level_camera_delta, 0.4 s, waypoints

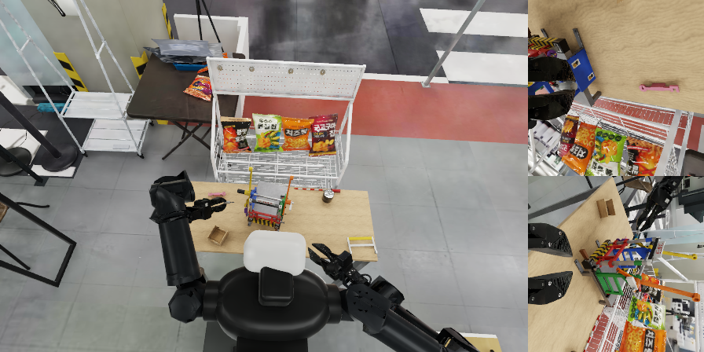R 233 1217 388, -58 42 70, 77 0 63, 22. L -156 1254 610, 56 63 54, -5 -63 78, 12. Camera 1408, 2 85 52, 100 -3 0

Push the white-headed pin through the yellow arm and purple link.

R500500500500500500499 L526483494509520505488
